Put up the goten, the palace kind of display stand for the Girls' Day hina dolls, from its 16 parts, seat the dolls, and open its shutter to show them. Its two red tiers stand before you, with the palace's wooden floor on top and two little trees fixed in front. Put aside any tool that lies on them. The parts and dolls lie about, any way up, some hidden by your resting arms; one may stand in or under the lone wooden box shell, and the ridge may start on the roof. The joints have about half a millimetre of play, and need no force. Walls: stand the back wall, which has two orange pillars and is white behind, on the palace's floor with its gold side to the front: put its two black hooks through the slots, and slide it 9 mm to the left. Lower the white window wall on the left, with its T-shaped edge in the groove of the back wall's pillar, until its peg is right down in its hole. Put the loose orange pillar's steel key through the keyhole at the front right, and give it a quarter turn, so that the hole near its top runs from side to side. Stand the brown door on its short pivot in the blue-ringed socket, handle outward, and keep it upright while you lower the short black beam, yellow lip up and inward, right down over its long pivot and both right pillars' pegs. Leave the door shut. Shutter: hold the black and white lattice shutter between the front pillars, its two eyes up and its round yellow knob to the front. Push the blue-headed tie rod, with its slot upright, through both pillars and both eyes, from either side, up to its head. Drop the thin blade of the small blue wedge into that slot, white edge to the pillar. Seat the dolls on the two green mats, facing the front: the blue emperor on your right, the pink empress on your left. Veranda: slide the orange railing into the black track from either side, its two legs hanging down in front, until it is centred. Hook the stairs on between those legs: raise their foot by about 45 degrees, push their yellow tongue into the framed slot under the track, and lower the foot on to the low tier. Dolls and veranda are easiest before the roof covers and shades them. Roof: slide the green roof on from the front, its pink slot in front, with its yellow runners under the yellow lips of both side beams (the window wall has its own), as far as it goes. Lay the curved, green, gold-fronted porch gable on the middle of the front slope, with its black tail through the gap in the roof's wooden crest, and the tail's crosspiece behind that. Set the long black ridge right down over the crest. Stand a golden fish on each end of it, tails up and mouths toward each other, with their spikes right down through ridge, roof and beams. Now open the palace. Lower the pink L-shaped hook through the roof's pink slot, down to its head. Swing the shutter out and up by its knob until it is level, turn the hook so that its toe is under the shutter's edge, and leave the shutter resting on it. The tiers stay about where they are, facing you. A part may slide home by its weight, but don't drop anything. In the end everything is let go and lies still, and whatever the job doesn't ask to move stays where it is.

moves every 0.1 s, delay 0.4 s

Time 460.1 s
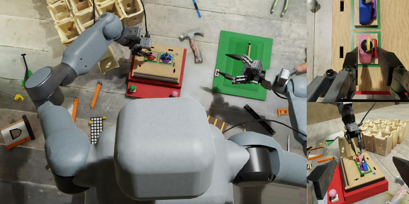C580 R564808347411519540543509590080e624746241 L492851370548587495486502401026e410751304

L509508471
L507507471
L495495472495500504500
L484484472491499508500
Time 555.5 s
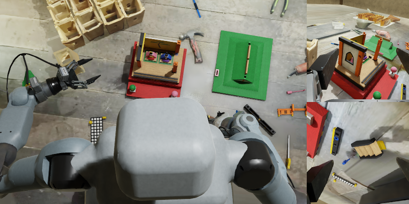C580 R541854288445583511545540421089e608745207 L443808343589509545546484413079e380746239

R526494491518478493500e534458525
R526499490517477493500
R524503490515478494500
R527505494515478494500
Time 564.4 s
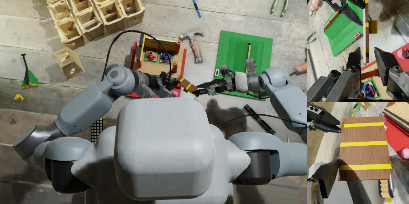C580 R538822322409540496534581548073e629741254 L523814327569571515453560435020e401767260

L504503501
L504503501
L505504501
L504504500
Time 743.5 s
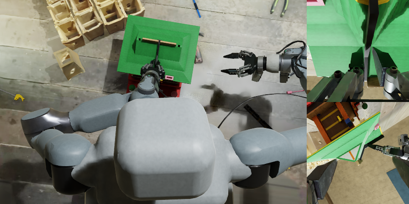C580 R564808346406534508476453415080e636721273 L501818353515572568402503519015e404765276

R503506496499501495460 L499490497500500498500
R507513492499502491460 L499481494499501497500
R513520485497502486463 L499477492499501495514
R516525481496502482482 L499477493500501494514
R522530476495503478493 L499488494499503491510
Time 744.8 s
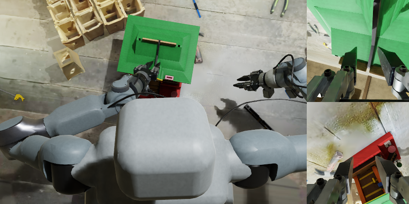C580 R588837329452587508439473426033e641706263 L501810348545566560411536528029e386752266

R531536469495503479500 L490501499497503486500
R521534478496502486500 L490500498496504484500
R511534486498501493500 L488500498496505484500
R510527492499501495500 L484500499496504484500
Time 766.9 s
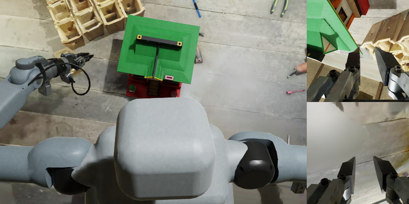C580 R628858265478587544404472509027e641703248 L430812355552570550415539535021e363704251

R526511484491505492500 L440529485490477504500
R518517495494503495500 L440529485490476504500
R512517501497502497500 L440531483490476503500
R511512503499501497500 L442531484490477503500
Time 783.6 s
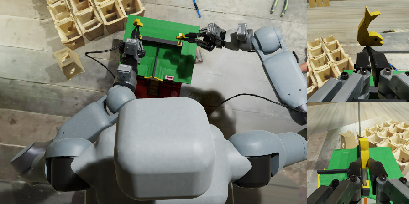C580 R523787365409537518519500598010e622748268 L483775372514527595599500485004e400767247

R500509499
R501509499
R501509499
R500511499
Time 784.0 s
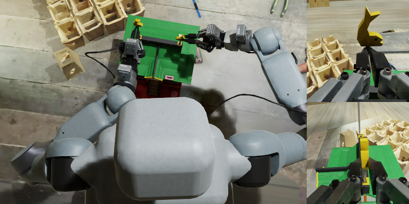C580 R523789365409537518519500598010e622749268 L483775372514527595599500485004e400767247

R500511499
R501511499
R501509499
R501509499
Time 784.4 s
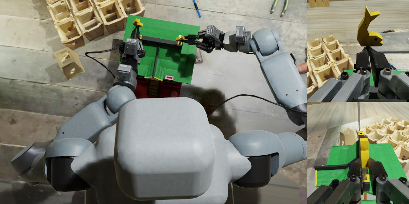C580 R523792365409537518519500598010e621750268 L483775372514527595599500485004e400767247

R500510499
R500511499
R501511499
R501510499
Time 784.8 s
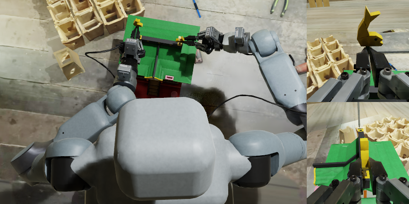C580 R523794365409537518520500598010e620751268 L483775372514527595599500485004e400767247

R501508499
R500507499
R500507499
R500508499
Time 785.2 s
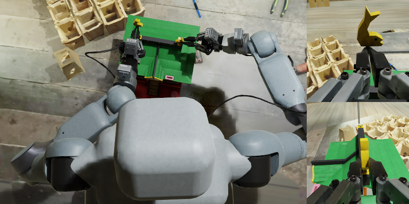C580 R523797365409537518519500598010e619751268 L483775372514527595599500485004e400767247

R501507499
R501506499
R500504499
R500504499
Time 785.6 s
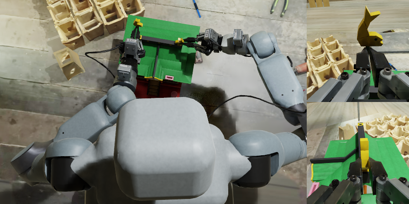C580 R523799365409537518520501598010e619752268 L483775372514527595599500485004e400767247

R500503499
R500503499
R500503499
R500503499
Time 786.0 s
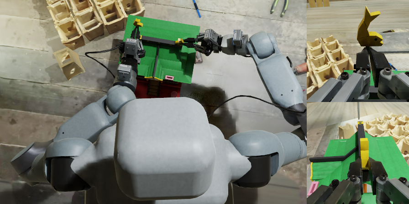C580 R523800365409537518519501598010e619752268 L483775372514527595599500485004e399767247

R500503499
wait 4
L500501501500502500496
L501503503500504500496
L499502503
L498502502
hold
hold
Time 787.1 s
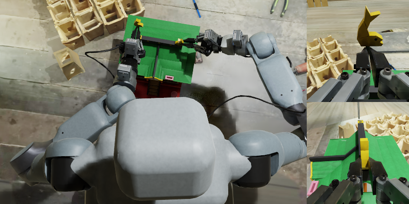C580 R523800365409537518519501598010e619752268 L484775373517527595598500482004e399766247

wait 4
L500501499
L500502499
L500504499
L500505499
L501505499
L501504499
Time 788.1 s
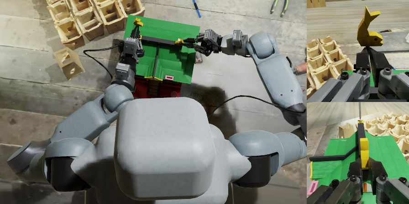C580 R523800365409537518519501598010e619752268 L483776373517527595598500482004e397765247

L502506498
L502508498
L502510498
L501512498
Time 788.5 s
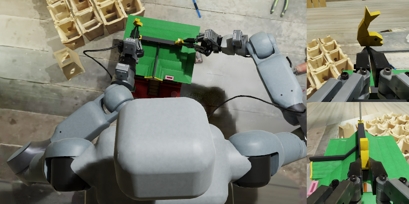C580 R523800365409537518519501598010e619752268 L483777374517527595598500482004e397765247

L500511499
L500509499
L500508499
L500509499
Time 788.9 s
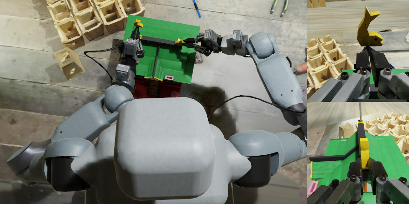C580 R523800365409537518519501598010e619752268 L483779373518526595598500482004e397765247

L500511499
L500511499
L500510499
L500507499
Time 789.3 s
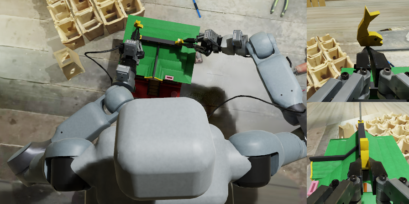C580 R523800365409537518519501598010e619752268 L483781373518527595598500482004e397765246

L500507499
L500509499
L500511499
L500511498
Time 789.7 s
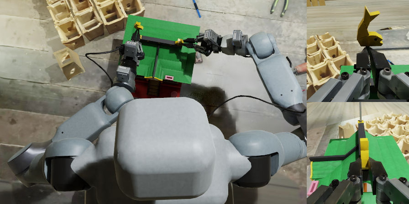C580 R522800365409537518519501598010e619752268 L483784373518527595598500482004e398765246

L500510498
L500507499
L500508499
L500509499
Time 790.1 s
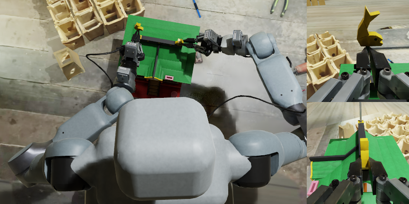C580 R522800365409537518519501598010e619752268 L483787373518527595598500482004e398766246

L500511499
L500511499
L499510499
L499507499
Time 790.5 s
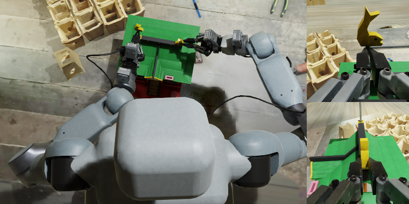C580 R522800365409537518519501598010e619752268 L483789373518527595598500482004e398766245

L500508499e504502495
L500509499e504503495
L499510499
L499508499
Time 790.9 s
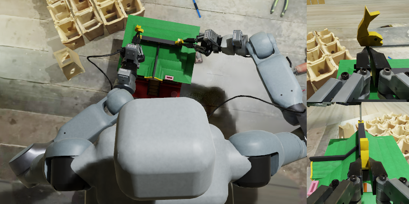C580 R522800365409537518519501598010e619752268 L483792373518527595598500482004e399766245

L499510499
L499508499
L499508499
L499509499
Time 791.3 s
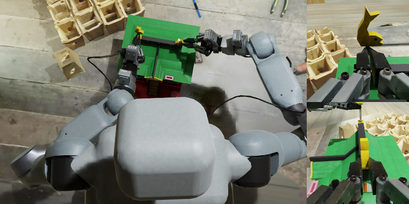C580 R522800365409537518519501598010e618752268 L483794373518527595598500482004e399767244

L499511499
L499511499
L499511499
L499508499
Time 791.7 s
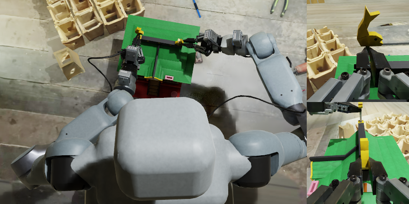C580 R522800365409537518519501598010e618752268 L483796373518526595598500482004e400767244

L499507499
L499505499
L499506499
L499506499
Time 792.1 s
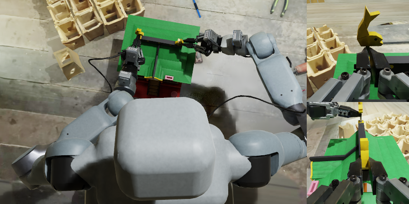C580 R522800365409537518519501598010e618752268 L484799373518527595598500482004e400767244

L499505499
L499503499
L499503499
L499503499
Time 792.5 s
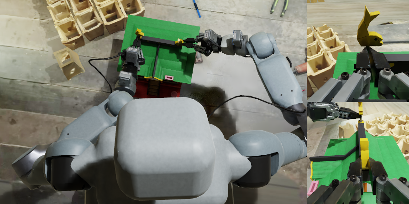C580 R522800365409537518519501598010e618752268 L484800373518527595598500482004e400767244

L499503499
L499503499
L499503499
L499502499
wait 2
R501500500500500500514 L499501500499500500514
R501500500500500500510 L499501500499500500510
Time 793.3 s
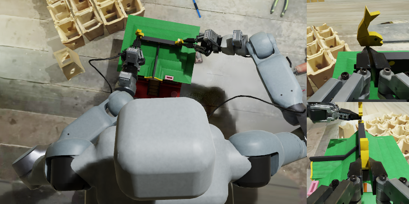C580 R522800365409537518519501598010e618753268 L484800373518527595598500482004e401767244

R501499500500500500508 L500500500500500500508
R500495502 L501498500
R500495503 L502498500
R500495503 L502497500
R499494503 L502497500
R509491501 L500495492
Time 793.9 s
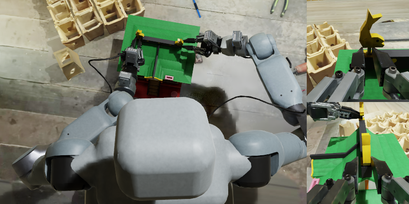C580 R523802364409538517519501598019e619752268 L483802373517528595598500482013e400767243

R519488499 L497492483500501498500
R532487497501500498511 L493489472499502496540
R538488495501499496511 L490487466498502494540
R546500493501498490508 L483487462494504487540
R551513491501498485500 L476486461491506481537
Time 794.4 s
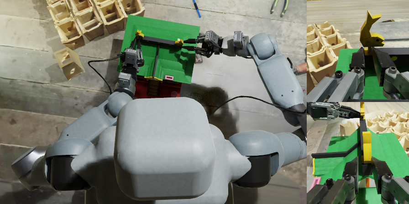C580 R526801363409538517519502598019e621750267 L482801370517528594598500482013e397764241

R553521488501497481500 L470484464491506480526
R553525487500497479500 L472485465490506480514e455425490
R553526487500497479500 L473487467490506481500e462423501
R553527487500496479500 L474487469492506482500
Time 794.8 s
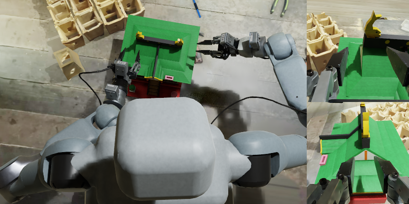C580 R545804359415551515517500599029e628741264 L473799355527533591596481479065e384749234

R553527487500496479500 L477490471492506484500
R552526488500497479500 L478493473492505486500
R552526488500497479500 L479494474493505487500
R551527487500496479500 L480496474493505487500
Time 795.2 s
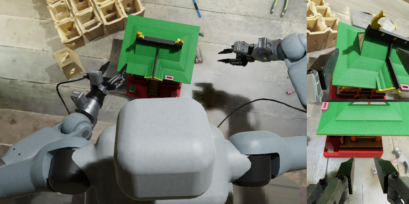C580 R568817352435575510511496599029e633731262 L462794341544535583584451477079e368719235

R551527487500496479500 L480497474492505487500
R551527487500497479500 L480497473492505487500
R551528487500497479500e500502496 L481497476493504489500
R550528487500497479500e498506496 L482498478494504490500
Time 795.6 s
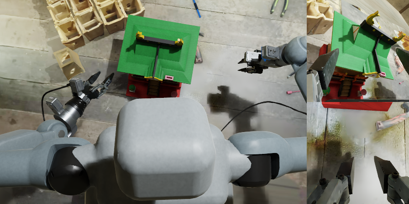C580 R592830346462592507505495600029e636725260 L453791331556533576570432479079e363694249

R549529488500497480500 L487497484496503492500
R550529488500497480500 L489499489497502495500
R550530487500497480500 L496498495499501497500
R551530487500497480500 L499499498e499500494
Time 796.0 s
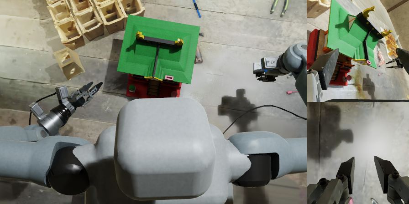C580 R615843340494600505498495600029e636724260 L446789322566530569555418483079e363683260

R546530487499498482500 L502498499
R542528489499499484500 L501498500
R531526497501499489500 L502497500
R523526501501500494500 L502498499
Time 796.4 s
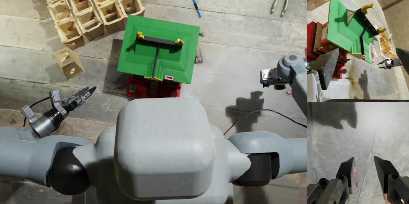C580 R638855334525597505491497600029e635729260 L443789319568529567551416484079e364682260

R516520503501500497500 L502498500
R512514503501500498500 L502498500
R506505504 L502498500
R500501505 L502498500
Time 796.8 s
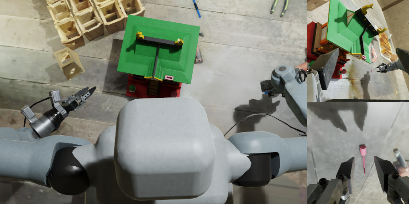C580 R652867330541591504489500599029e631736261 L443789319568529567551416484079e364682259

R497498507 L502498500
R497498507 L502498500
R496498507 L501498500
R496498507 L501498500
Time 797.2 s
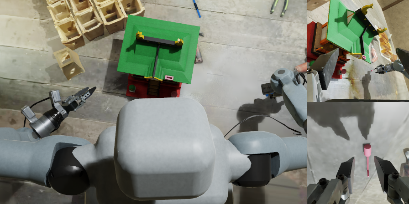C580 R656871329544590504489501599029e629740262 L443789319568529567551416484079e364682259

R496498507
R496498507 Le500499495
R496498507 Le500499495
R497499505
